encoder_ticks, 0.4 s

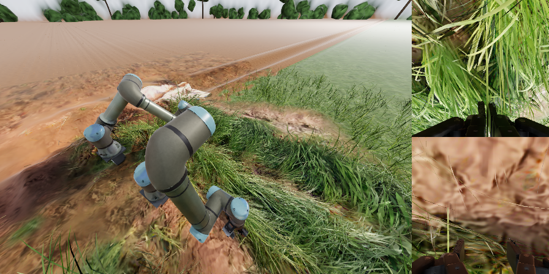R joints -2 -57 127 -167 -92 -77, 107 -779 95, -3 -11 -99, 26 96 -12, 55. L joints 47 -42 89 -185 -88 12, 715 -198 243, 57 -47 -68, 75 64 18, 6. Camera -82 -706 969, 58 39 -71, 55 -83 0
2022,1395,3492,149,1006,1175,55,2579,1573,3058,-59,1044,2187,6

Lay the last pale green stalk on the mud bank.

2022,1395,3492,149,1006,1175,55,2573,1549,3043,-21,1049,2183,0
